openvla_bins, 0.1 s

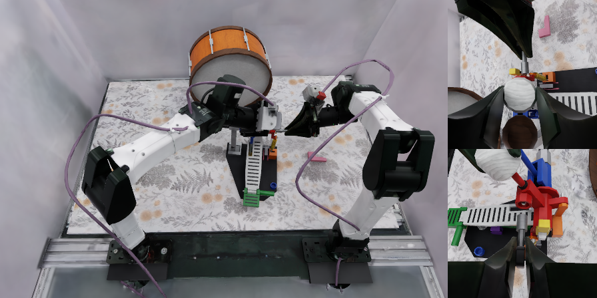R 206 -62 802, -96 12 27, 5 -82 57, 9. L 129 -73 741, 89 10 44, -10 100 -2, 38. Camera 853, -2 -51 -86

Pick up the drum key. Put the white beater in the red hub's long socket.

128 128 128 128 128 128 0 130 128 125 129 131 129 157
